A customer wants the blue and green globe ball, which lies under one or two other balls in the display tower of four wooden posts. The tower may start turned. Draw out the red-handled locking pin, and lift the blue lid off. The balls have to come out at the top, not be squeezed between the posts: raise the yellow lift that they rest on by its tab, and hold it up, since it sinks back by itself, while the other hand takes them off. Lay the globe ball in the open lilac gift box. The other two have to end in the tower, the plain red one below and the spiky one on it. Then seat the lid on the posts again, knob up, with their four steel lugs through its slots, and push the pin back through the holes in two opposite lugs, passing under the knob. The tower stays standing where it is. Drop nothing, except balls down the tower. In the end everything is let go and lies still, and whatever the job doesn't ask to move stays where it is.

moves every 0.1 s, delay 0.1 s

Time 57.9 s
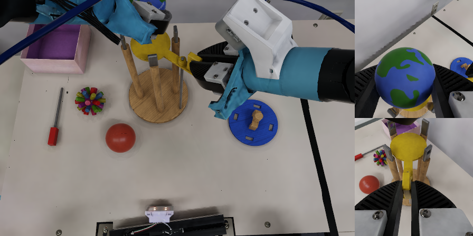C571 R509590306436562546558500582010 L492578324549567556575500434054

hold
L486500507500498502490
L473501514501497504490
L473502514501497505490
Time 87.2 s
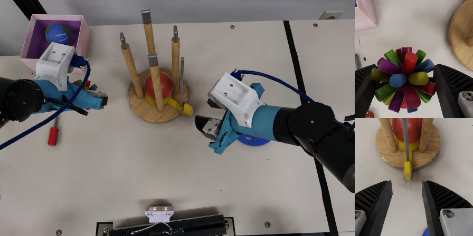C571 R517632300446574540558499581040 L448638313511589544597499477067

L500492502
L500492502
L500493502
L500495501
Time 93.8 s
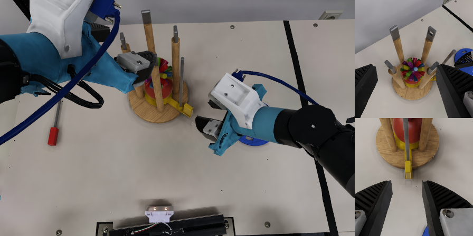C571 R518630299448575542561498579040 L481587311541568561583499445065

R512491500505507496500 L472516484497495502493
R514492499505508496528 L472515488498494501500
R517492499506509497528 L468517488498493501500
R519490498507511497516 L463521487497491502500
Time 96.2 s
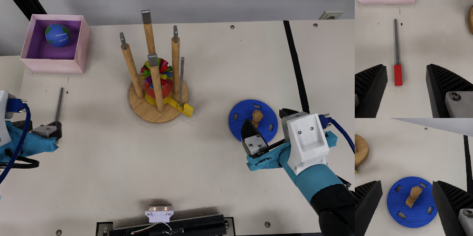C571 R550625295481553583596493526067 L429632291505582557600498495049

R509505505501506503500 L490520496497496500500
R508505504501505503500 L491517496498497500500
R507504504501505503500 L493514497498497500500
R506503504501504503500 L494512497
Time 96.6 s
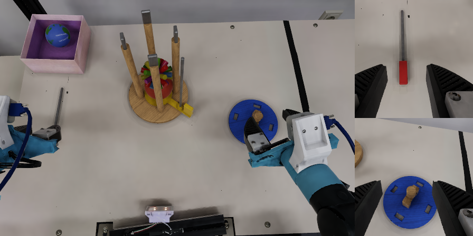C571 R551627295484553583597495522067 L426636291503583556600498498049

R505502504501503502500 L496509497
R504503504500503502500 L496510497
R504504504 L497511497498499500500
R503505504500502501500 L496512497
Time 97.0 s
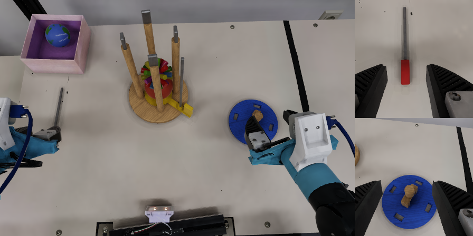C571 R553628296485554583598499518067 L425639291503583556600497499049

R503503503 L497510497
R502500503 L498507497
R502499502 L499505497
R502499502 L499504497
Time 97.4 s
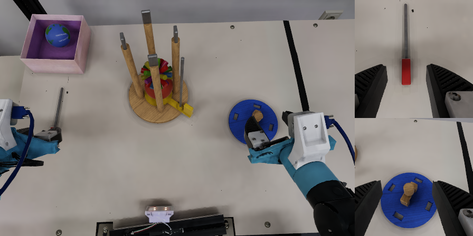C571 R553630296486555582598500517067 L425640291502583556600497499049

R502499502 L499504496
R502499502 L499504496
R501499502 L499504497
L499502498
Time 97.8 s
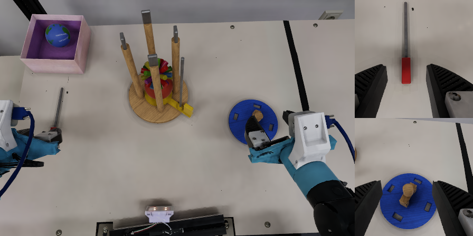C571 R553630297486555583599499517067 L425641290502584555600497500049

hold
hold
hold
R499507504 L499508500
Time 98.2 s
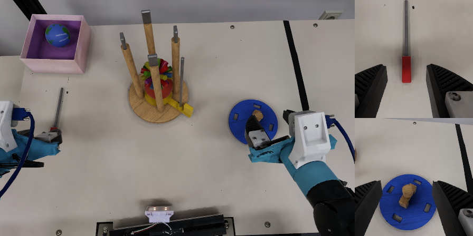C571 R553630297486554583599499517067 L425641290502584555600497500049

R498514507 L498516501500499500500
R497520511 L499524501
R496524513 L499528502500499500500
R495523513 L499523502
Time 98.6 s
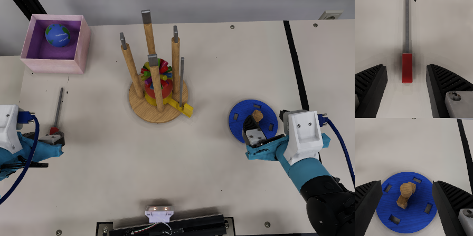C571 R553637299487556582599499516067 L424648289502584554600497501049

R495521512 L500516502
R495513508 L500507502
R496507505 L500503502
R496502503501498500460 L500500502501500500460
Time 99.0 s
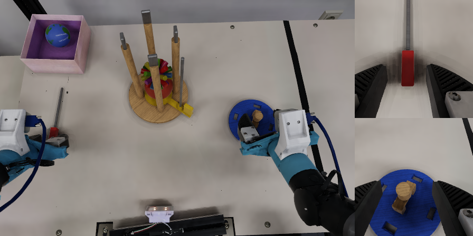C571 R553643303487555583599499516067 L424652290501584554600498501049

R497500501501498500460 L501500501500500500460
R497500500500498500460 L501492500500500500466
R498499500500499500465 L501483499500500500485
R499496500500500501478 L501469500500500500485
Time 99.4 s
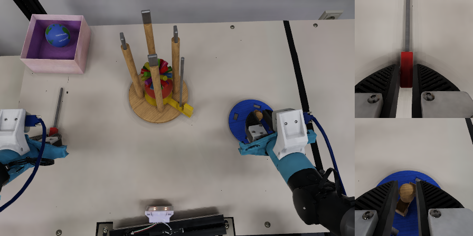C571 R552643303486554583598499518020 L424651289501584554600497502015

R500493500500500501481 L500460502501500501485
R500493500500500500481 L499465503
R500484501500500500481 L500477502
R499477502 L501485501
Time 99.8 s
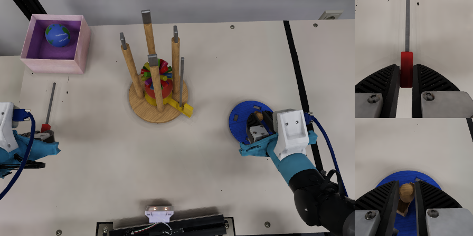C571 R552642302485556582598499518020 L423642289500584554600498503015

R499473503 L502488502
R499475504 L502488503
R499480503 L501489504
R499482503 L501490504
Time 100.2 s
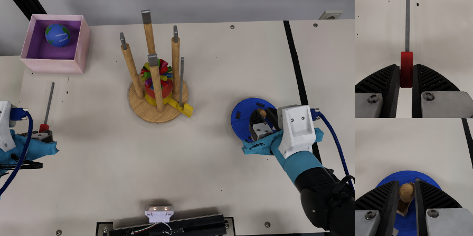C571 R552636302486556582598499518020 L423641289500585553600498503015

R499483503 L501491504
R499483504 L501492504
R498483504 L501492504
R498482504 L501492504
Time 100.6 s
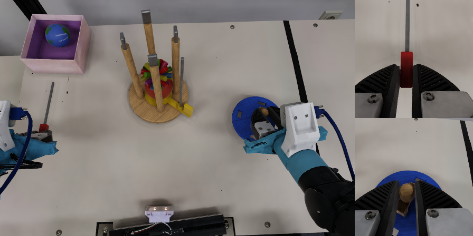C571 R552633302486556581598499518020 L424640289500585553600498503015

R498483504 L501493503
R498486504 L501496502
R498489504
R498490503
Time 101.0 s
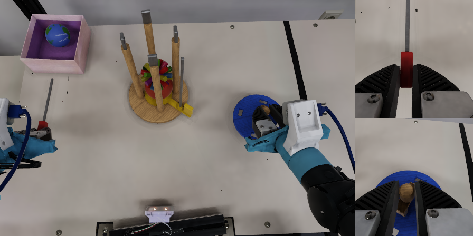C571 R552632302486557581598499518020 L424639290500584554600498502015

R498490503
R499492503
R499495502
R499498501
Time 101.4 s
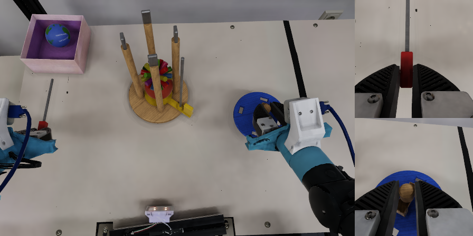C571 R552630303486555582598499518020 L424639290501584554600498502015

hold
hold
hold
R499485500 L499496502505502501490
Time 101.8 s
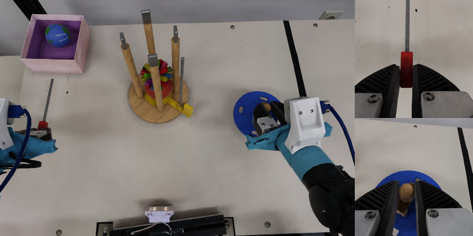C571 R552629303486555582598499518020 L424639290501584554600498502015

R499471500 L499492504509505503490
R496461501 L500489505513507505490
R494459501500499500490 L503489504514507505490
R493460500499498500490 L503489504514506504490
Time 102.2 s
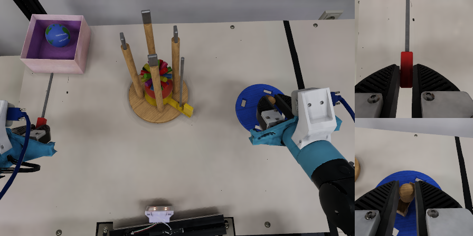C571 R551617304484554583598500519020 L424635291501577564600503495015

R496474499 L502493503510504503490
R494475500499498499490 L504493502509505503490
R491471501499497499490 L507492502510506503490
R488464503499496499490 L509490502512507503490
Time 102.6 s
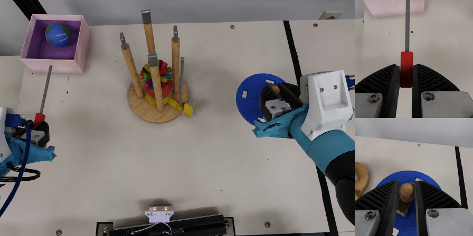C571 R548607304482554582598500521020 L425632292502569572599508489015

R491471502 L507492502510505502490
R488472503500497499490 L507490502510505502490
R484472504499496499490 L508489502511506502490
R481468506499495499490 L510487502513507503490
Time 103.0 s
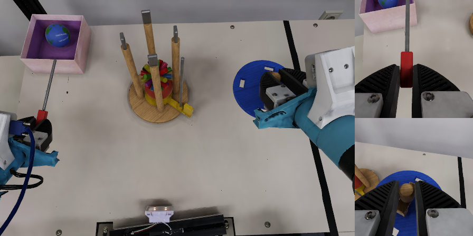C571 R543595305479553582597499526020 L429628293505561579598513484015

R486477506499496499490 L507490502510506503490
R484481507498495499490 L507489501510506503490
R479481508498494499490 L509487501511506503490
R472476509498493499490 L511484501513507503490
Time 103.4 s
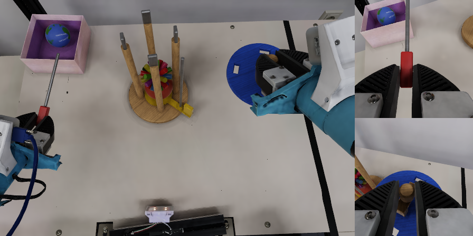C571 R538585308474553580595499531020 L431624294508552585596520479015

R478482507498494500490 L509488501510506502490
R476485508498495500490 L509486500510505502490
R473486510498494499490 L510485499511506502490
R466483512498492499490 L512483499513507503490
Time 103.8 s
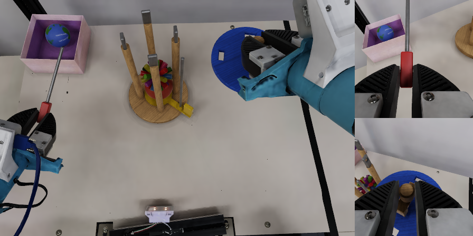C571 R528577310468554578592499539020 L434619294513542590594525475015

R476488510499495499490 L509487499511505503490
R474491511499495499490 L509485499511505503490
R469493512499494499490 L508482499512505504490
R462492514499493499490 L509480498513506503490
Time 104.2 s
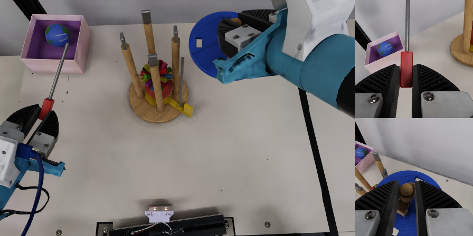C571 R518572313462554575589499546020 L438614294518531593590532472015

R472495511499495499490 L507484498510504503490
R471498512499495499490 L508484498511505504490
R468501513499495499490 L507482498512505504490
R462501515499494499490 L507479497513505504490
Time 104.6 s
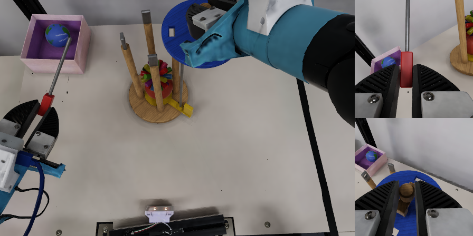C571 R509569316457554573586499551020 L440609294522522595587539471015

R471503511499495499490 L506484497510504503490
R471506512499496499490 L505482497511504504490
R470508512500496499490 L505482498512504505490
R469509512500496500490 L505481497513504506490
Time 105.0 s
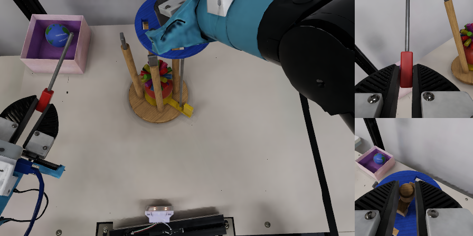C571 R497570320453555569582499557020 L443602293527510596583548471015

R477508509500497500490 L504485497510503505490
R485505508 L503486498509503506490
R490501507 L502486498509503507490
R492500507501499501490 L503485498510503507490
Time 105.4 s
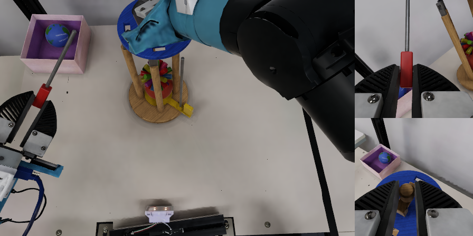C571 R491573321451556567580499560020 L444597293530503595579555473015

R493500507 L503484498510503505490
R495500506 L502487499507502503490
R496501504 L501489500506501503490
R498500504 L500490501506501504490
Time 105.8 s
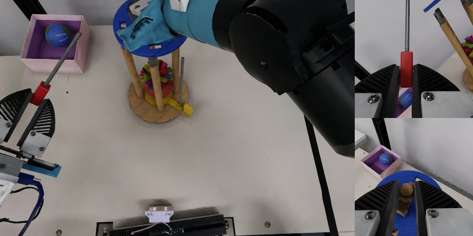C571 R490573322451556567580499560020 L446594292534497594574563475015

R498500503 L500488501507501505490
R498500503 L500487501508502505490
R498501503 L501490501506501504490
R498500503 L500493501504501503490
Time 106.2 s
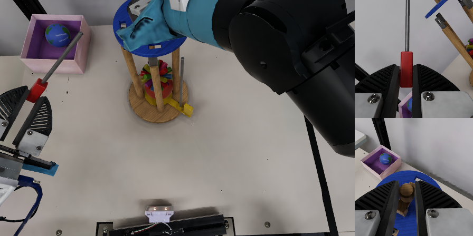C571 R490573322451556567580499560020 L446590292535492593569569480015

R498500503 L499496501
L500497501
L499498501
L499498501
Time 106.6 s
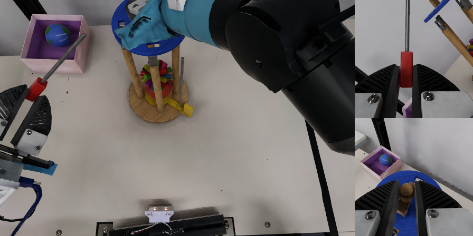C571 R489573323450555567580499560020 L446589292536492593567571480015

L499498501
hold
hold
hold
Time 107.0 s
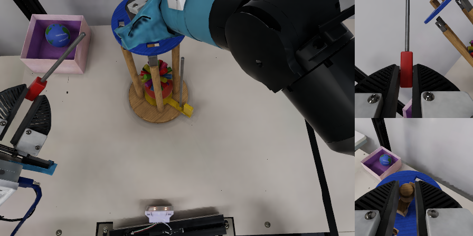C571 R489573323450555567580499560020 L446589292537491593568571480015

hold
hold
hold
hold
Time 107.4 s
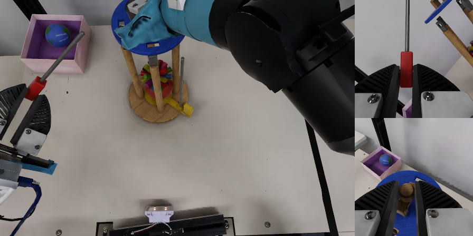C571 R489573323450555567580499560020 L446589292536491593568571480015

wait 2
R500503498
R500505496
R500505496
R500506495
R501505495500500501490
